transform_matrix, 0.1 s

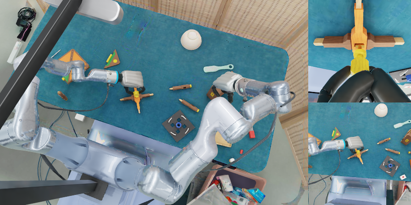R 389 -347 291, -52 -5 -85, 54 75 -38, 34, tips -22 89 120, -41 115 146, -39 76 93, -50 75 74, -64 75 60. L 362 28 72, -43 -26 -87, 50 -87 1, 26, tips 11 95 120, 34 114 148, 30 72 85, 43 79 70, 57 75 56. Camera 7 -193 1224, 28 10 -95, 34 -94 0
right matrix: -0.660 0.539 -0.523 0.389 0.656 0.753 -0.051 -0.347 0.367 -0.377 -0.851 0.291; gripper: 0.034; thumb: -0.022 0.089 0.120; index: -0.041 0.115 0.146; middle: -0.039 0.076 0.093; ring: -0.050 0.075 0.074; little: -0.064 0.075 0.060
left matrix: 0.753 0.500 -0.428 0.362 0.429 -0.866 -0.258 0.028 -0.500 0.011 -0.866 0.072; gripper: 0.026; thumb: 0.011 0.095 0.120; index: 0.034 0.114 0.148; middle: 0.030 0.072 0.085; ring: 0.043 0.079 0.070; little: 0.057 0.075 0.056

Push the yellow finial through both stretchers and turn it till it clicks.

right gripper: 0.039
left matrix: 0.750 0.501 -0.432 0.360 0.432 -0.866 -0.254 0.030 -0.501 0.004 -0.866 0.068; gripper: 0.000; thumb: 0.011 0.094 0.120; index: 0.034 0.113 0.148
